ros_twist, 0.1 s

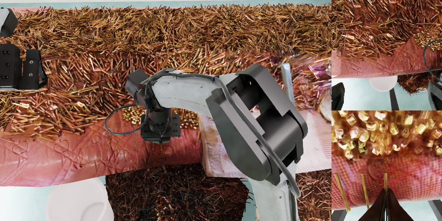R 294 14 13, -1 0 -100, 0 -100 0, 3. L 274 277 313, 44 -1 -90, -1 -100 0, 98. Camera -30 6 671, 54 -1 -84, -2 -100 0

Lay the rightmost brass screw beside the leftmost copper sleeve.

right_twist: {linear: {x: 0.000, y: 0.000, z: 0.000}, angular: {x: 0.00, y: 0.00, z: 0.00}}
right_gripper: {position: 0.001}
left_twist: {linear: {x: 0.000, y: 0.000, z: 0.000}, angular: {x: 0.00, y: 0.00, z: 0.00}}
left_gripper: {position: 0.098}
